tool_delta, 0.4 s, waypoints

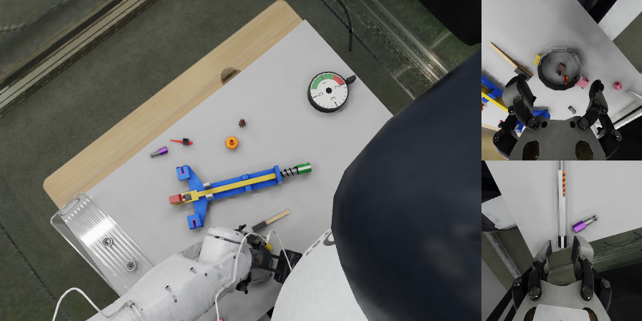R 434 1066 236, -40 90 -16, -38 0 93, 39. L 22 1033 -44, 24 97 -7, -25 -1 -97, 109. Camera 1082, 0 98 18, 100 0 0

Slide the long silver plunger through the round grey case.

R500499501500500500499 L502499500500500500501
